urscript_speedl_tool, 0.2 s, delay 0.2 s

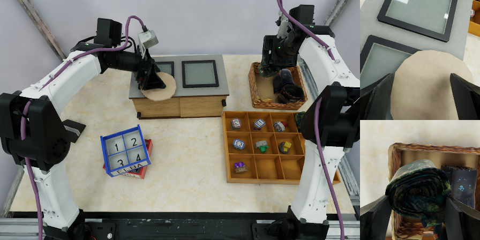R 340 579 579, 2 79 61, 100 1 -5, 64. L -78 526 476, 88 44 21, 29 -15 -94, 79. Camera 709, -2 87 50, 100 2 0

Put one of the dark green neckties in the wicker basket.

speedl(in_tool([0.017, -0.007, 0.020, 0.00, 0.05, 0.02]), a=5) # right
rq_move(188) # right
speedl(in_tool([0.000, 0.000, 0.000, 0.00, 0.00, 0.00]), a=5) # left
rq_move(20) # left
